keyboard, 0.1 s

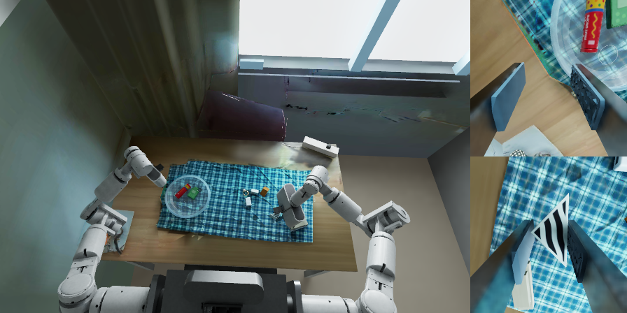R 204 1189 346, -25 97 -5, -23 -1 97, 28. L -355 1155 506, 6 99 8, 75 1 -67, 41. Camera 1288, 1 87 49, 100 -1 0

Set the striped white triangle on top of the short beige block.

R> d26 s5 q1 x28 L> x1
